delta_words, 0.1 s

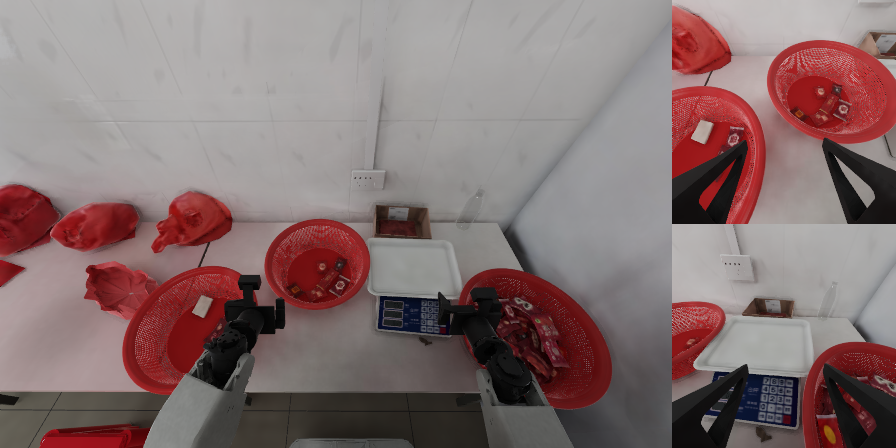R 313 612 290, 1 35 94, 100 -3 0, 89. L -188 625 281, 0 63 77, 100 0 0, 89. Base. Camera 820, 0 75 66, 100 0 0

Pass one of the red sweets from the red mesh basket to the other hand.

R right 0 L right 0 close 1 B510498500
